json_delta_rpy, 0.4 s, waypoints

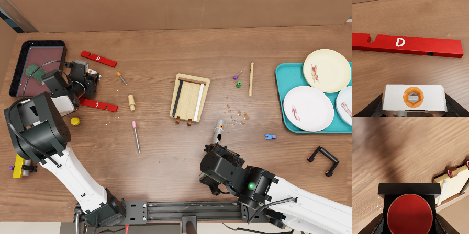R 190 -82 86, 62 12 -77, 34 85 40, 42. L 522 392 24, 83 -26 -49, -30 -95 -1, 42. Camera 63 38 795, 33 2 -95, -2 -100 -3

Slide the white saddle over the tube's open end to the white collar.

{"right": {"position": {"x": 10.4, "y": 2.0, "z": 20.2}, "rotation": {"roll": 9.7, "pitch": 10.3, "yaw": -14.9}, "grip": 0.00}, "left": {"position": {"x": -2.1, "y": -1.0, "z": -2.1}, "rotation": {"roll": -0.3, "pitch": 0.4, "yaw": -0.1}, "grip": 0.00}}
